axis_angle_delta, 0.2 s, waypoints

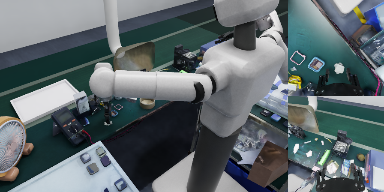R 359 -435 278, 76 30 -58, 37 -93 0, 70. L 427 343 36, 0 -1 -100, -77 63 0, 51. Camera -321 717 847, 60 -49 -63, -63 -77 0

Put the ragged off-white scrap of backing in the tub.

left position: 0.1 0.7 -0.3; rotation: 0.10 -0.58 0.81 1.2; gripper: 5.1
